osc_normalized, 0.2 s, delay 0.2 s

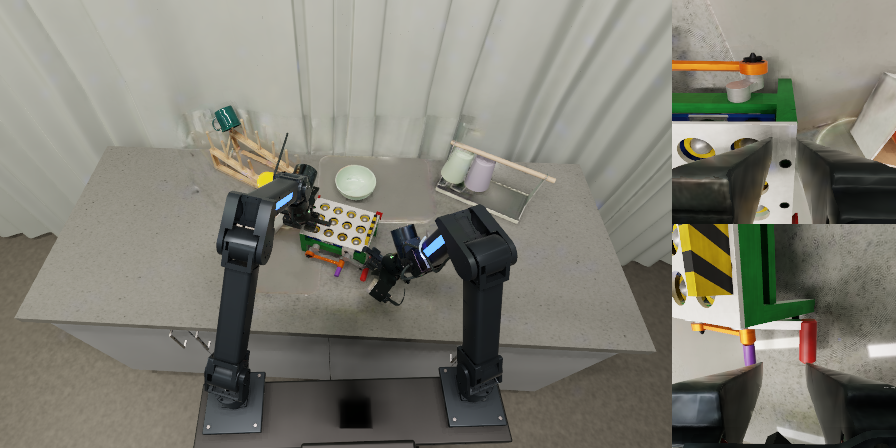R 336 -67 88, 30 53 -80, -30 -74 -60, 33. L 457 121 122, 17 -5 -98, 35 94 1, 18. Camera -164 44 1059, 56 -2 -83, -3 -100 0

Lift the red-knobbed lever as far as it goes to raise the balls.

[0.009, 0.016, -0.030, 0.004, 0.002, 0.002, 0.22, 0.004, 0.000, 0.000, 0.000, 0.007, 0.011, 0.60]
